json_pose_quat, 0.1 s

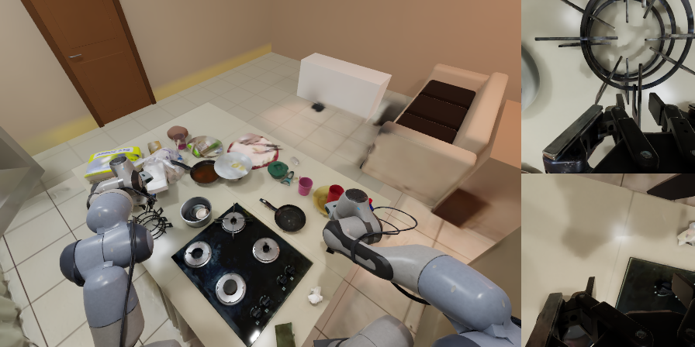R 392 -344 207, 0 0 -100, -87 50 0, 88. L 686 549 125, 0 -1 -100, -5 100 -1, 35. Camera -42 -4 1139, 68 -4 -73, -6 -100 0
{"right": {"position": [0.392, -0.344, 0.207], "rotation": [0.001, -0.499, 0.866, -0.001], "gripper": 0.088}, "left": {"position": [0.686, 0.549, 0.125], "rotation": [0.000, 0.025, -1.000, 0.003], "gripper": 0.035}}

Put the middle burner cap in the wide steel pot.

{"right": {"position": [0.391, -0.344, 0.207]}, "left": {"position": [0.673, 0.538, 0.168], "rotation": [0.000, 0.028, -1.000, 0.002]}}
